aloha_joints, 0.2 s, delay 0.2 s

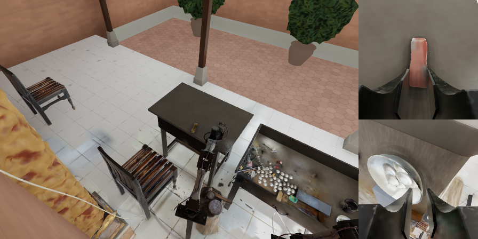R joints -74 115 77 -38 -24 26, 185 -658 27, 45 -10 -89, -88 10 -46, 21. L joints -2 155 126 8 19 7, 711 232 51, 88 -36 -32, -38 -93 0, 27. Camera -433 259 1379, 66 21 -72, 30 -95 0
[-0.036, 2.697, 2.205, 0.148, 0.328, 0.118, 0.31, -1.293, 2.006, 1.351, -0.669, -0.419, 0.456, 0.25]

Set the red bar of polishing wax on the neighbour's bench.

[-0.036, 2.702, 2.210, 0.142, 0.328, 0.118, 0.00, -1.293, 2.007, 1.344, -0.674, -0.410, 0.465, 0.24]
